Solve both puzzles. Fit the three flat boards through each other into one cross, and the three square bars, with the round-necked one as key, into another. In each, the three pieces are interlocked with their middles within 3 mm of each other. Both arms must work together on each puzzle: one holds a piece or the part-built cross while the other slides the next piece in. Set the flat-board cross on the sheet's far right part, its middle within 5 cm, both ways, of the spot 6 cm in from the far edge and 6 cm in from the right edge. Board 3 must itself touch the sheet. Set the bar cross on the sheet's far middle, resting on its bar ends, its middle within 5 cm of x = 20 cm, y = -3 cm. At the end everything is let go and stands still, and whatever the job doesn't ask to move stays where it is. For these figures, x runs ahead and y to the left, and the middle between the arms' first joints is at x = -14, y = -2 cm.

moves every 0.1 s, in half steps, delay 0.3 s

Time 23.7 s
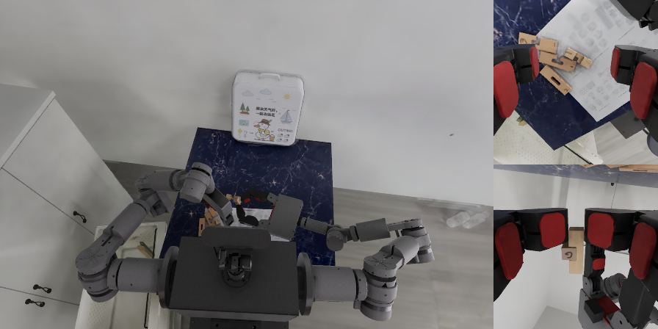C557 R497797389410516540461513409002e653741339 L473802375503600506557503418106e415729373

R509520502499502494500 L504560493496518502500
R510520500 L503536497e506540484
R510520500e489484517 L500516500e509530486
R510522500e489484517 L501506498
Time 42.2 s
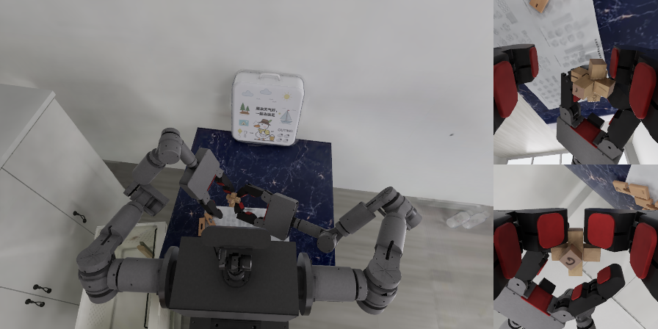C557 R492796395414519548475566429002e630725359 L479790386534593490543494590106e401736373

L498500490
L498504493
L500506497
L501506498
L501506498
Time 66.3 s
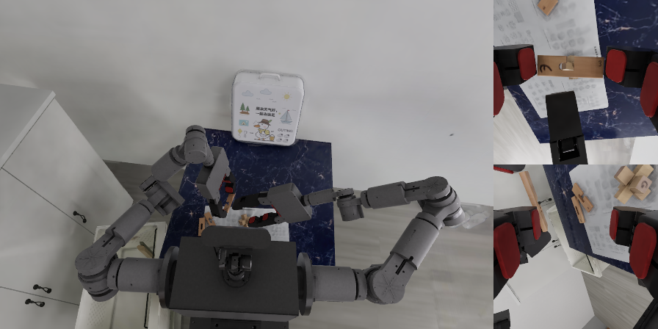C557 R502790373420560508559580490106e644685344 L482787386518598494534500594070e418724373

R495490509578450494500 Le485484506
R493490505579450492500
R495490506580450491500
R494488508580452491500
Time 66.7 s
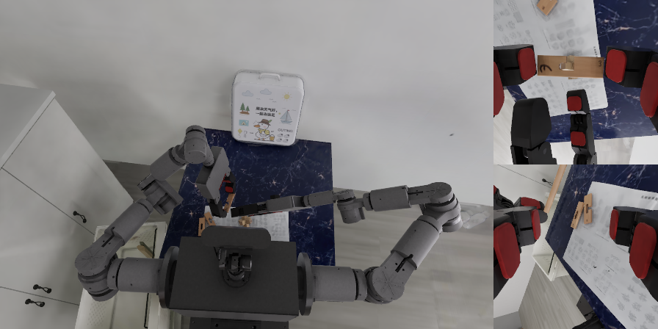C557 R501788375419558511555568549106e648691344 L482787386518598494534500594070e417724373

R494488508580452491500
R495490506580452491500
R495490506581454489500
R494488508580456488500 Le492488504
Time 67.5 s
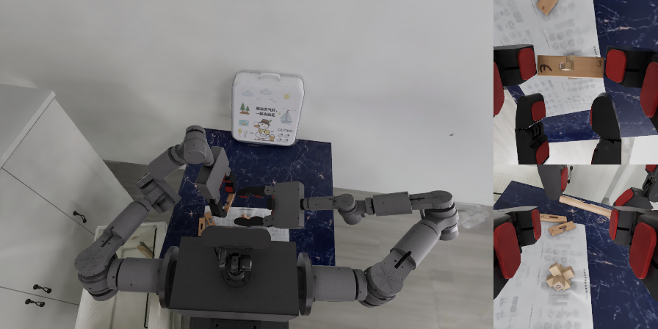C557 R498782377417552521495456590106e653700343 L482787386518598494534500594070e416722374

R491494505580462485500
R491496508578462484500
R482500509564470485500
R475504508550476490500
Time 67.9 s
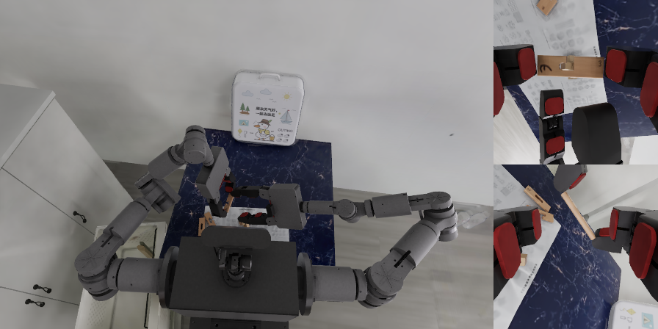C557 R496780379416547527467416544106e652702344 L482787386518598494534500594070e415722374

R464508509531486494500
R457516511515492497500e442488543
R458518507505496497500e438484540
R461516504
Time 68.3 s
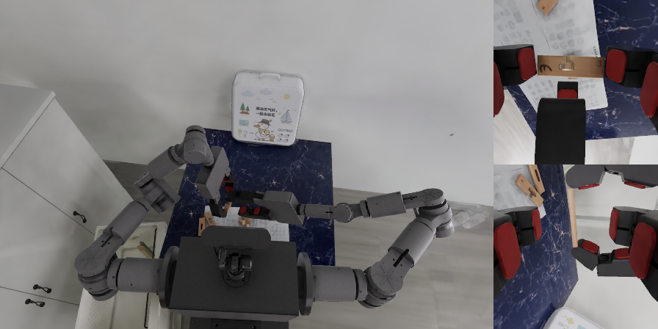C557 R491781381415544529458410513106e648702348 L482787386518598494534500594070e415722374

R472512503
R480510502
R492506501
hold
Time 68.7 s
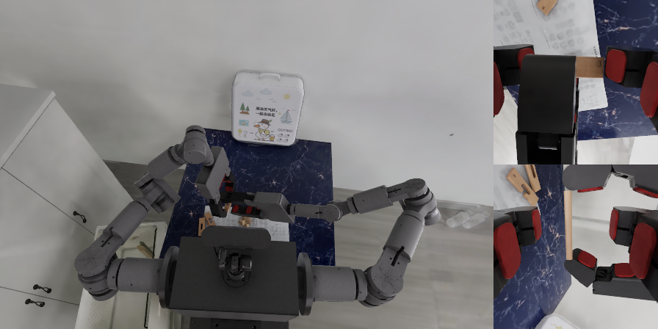C557 R483784382415545528456411510106e639701354 L482787386518598494534500594070e415722374

hold
hold
hold
hold
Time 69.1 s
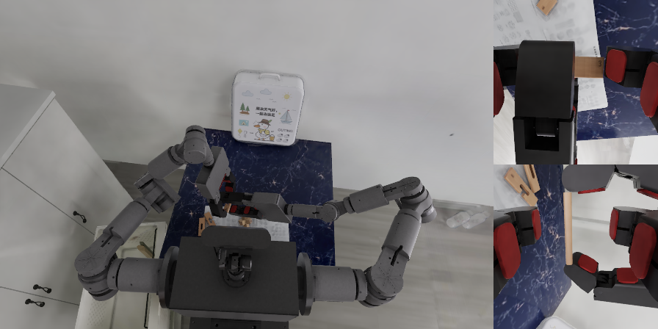C557 R482785382415545529456411510106e636701356 L482787386518598494534500594070e415722374

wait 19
R502502491
R505504481498500496500
R508506481497500495500e487468500
R507504485497500495500
R504504493
hold
hold
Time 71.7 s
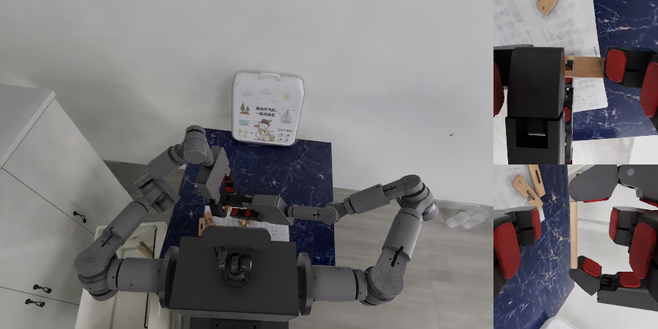C557 R484787379417548528453412511106e635698356 L482787386518598494534500594070e415722374

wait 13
R500500500500500500460
R501500498500500500460
R500500500500500500460
R500500500500500500460
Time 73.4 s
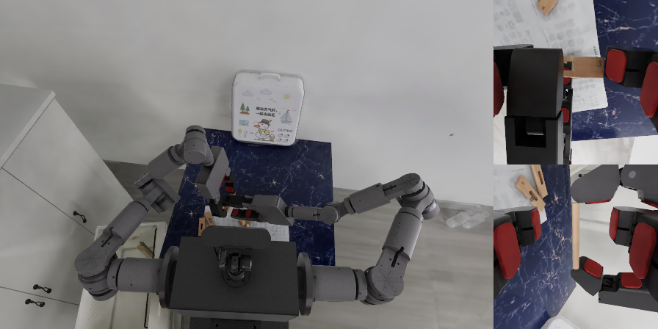C557 R484787379417548528453413511049e634696356 L482787386518598494534500594070e415722374

R500500500500500500492
R500498500500500500479
hold
hold
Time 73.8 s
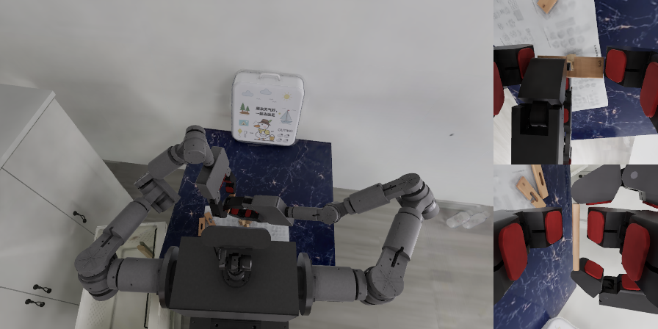C557 R484787378417548528453413511008e634696356 L483787385518598493534500594070e415722374

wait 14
L496500502499500502540
L497500500499500502540
L497500500500502500540
L500500500500500500507
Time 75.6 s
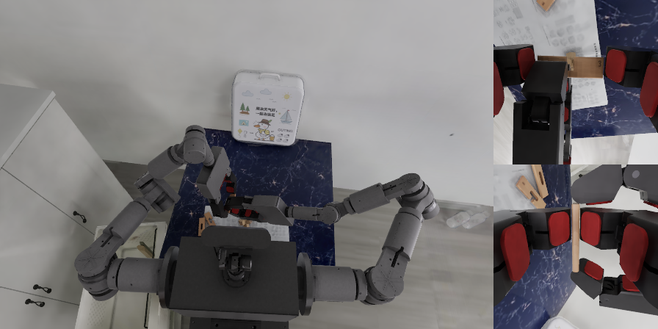C557 R484787378417549528453413512003e634696356 L484786385519598493534500594070e415721374

L502500501500500500520
hold
hold
hold
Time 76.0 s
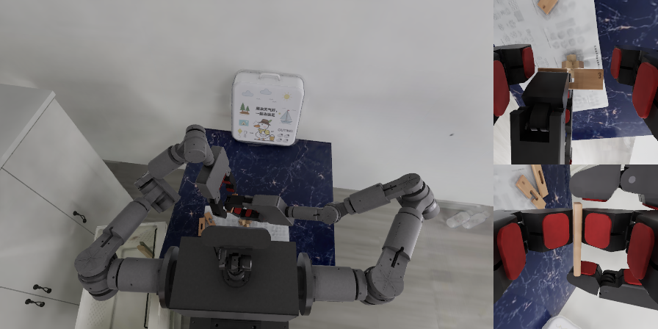C557 R484787379417549528453413512001e634696355 L483787385518598493534501594106e415721374

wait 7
L500494497
L498486496
R502500504496502502499 L498482496
R502498507492506504499 L497484495
R505504507466524516499 L497474497
R507510504441538527499 L497464500
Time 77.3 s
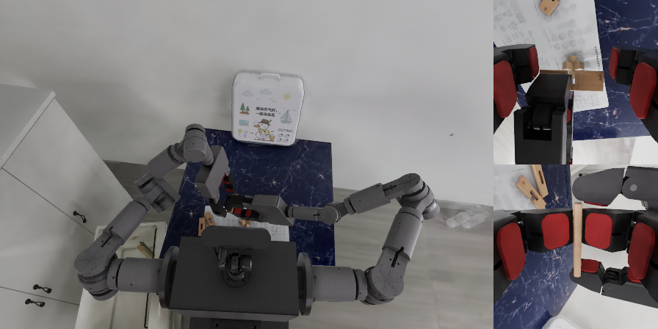C557 R484786379417548528453412513001e635698355 L482785385517598493534501594106e415720374

R510516503429544532499 L496452507501508498500
R509514502428546534499e533580486 L493444512503516497500
R507514504425544534499e531578481 L493460518512546492505
R506512502425542534499 L496482517517574488500
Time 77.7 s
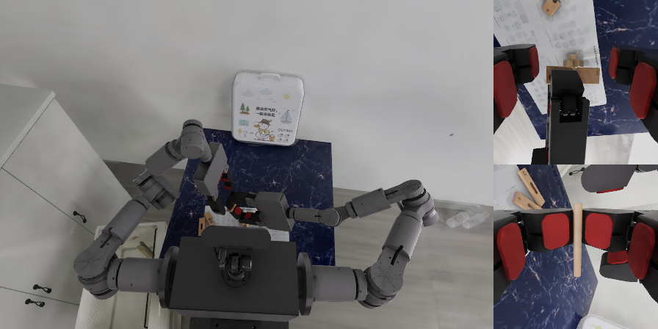C557 R485788379416545530475418552001e641709354 L481778386517598493536500593106e416716374

R507514504424542536499 L499490514520586488500
R509512505425540537499 L499492514522586489500
R508512506425538537499 L501494511522588489500
R506512505424536539499e520564460 L501496508523588491500
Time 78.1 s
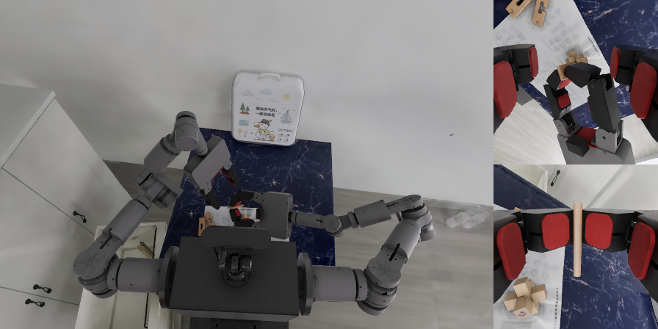C557 R487790380415540534515457589001e647726349 L480772389521598495574487566106e417714373

R508514506424536539499e517560457 L502496507526588493500
R510516510425534537499 L502496507527590496500
R509516508423534537499 L506498502525590498500
R505514504424532539499 L510498500525590498500
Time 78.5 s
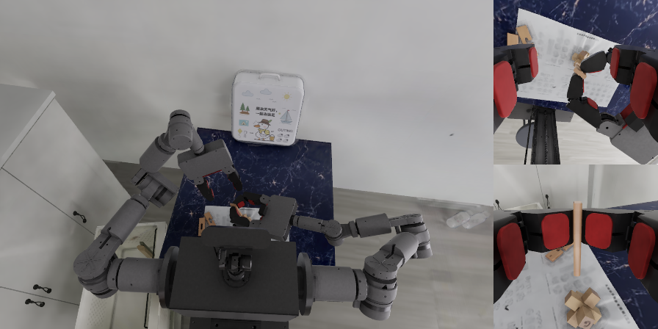C557 R488792381413535536543517588001e652741340 L480771391525597497597475504106e414714374

R502508507424528541499 L511498499527590499500
R504504508423528543499 L508498499528588500500
R501500511415530546499 L507498498527588502500
R498500512410530550499 L507500495526588503500
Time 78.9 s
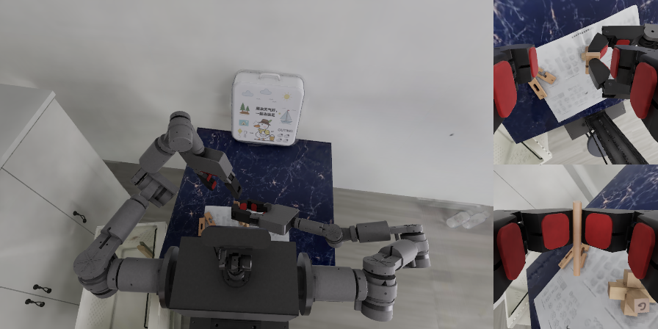C557 R489795383413531538548570554001e654747336 L481770392525597499577480439106e414714374

R500498516407528550499e493490515 L508500494526588506500
R500498516405528552499 L508500494525588508500
R502498517403526552499 L511500493524588509500
R500500516404524550499e490494515 L512500492525588510500
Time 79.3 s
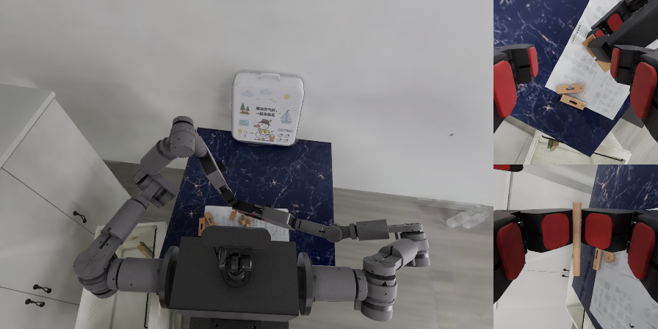C557 R490795385411525539528596501001e653746337 L483770392523597503523497403106e416713373

R500502516405522549499 L511518496518562507500
R500500516408520549499 L507534501509536505500
R500502513412518547499e478474533 L507548504503516503500e479520506
R501502511415516544499e472464544 L510554503e476524507
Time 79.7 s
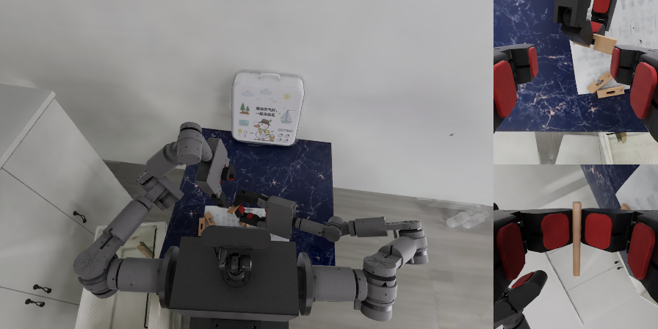C557 R490795388410520539492580441001e651744340 L486771390519598507465513407106e420714373

R500496513432512535499 L507548504
R500496513447510529499 L507540501
R501500506472504515499e486488517 L504522501
R500500500495500503499e487486515 L500506500
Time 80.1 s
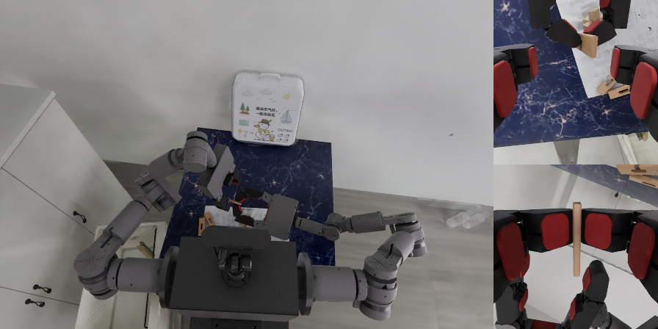C557 R490795391409515539465527410001e648741344 L488781391519598506458514410106e418718373

hold
hold
hold
hold
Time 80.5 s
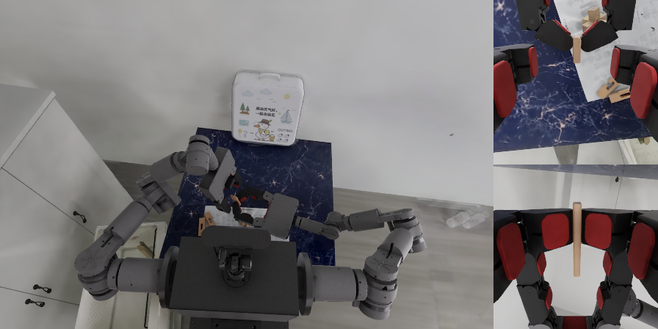C557 R490795391409513539463514408001e646739347 L488784391519598506458514410106e418720373

L511504493500498500492
L523506488500496500492
L522504489500496500484
L518502491498496499484
L509502495498498499484
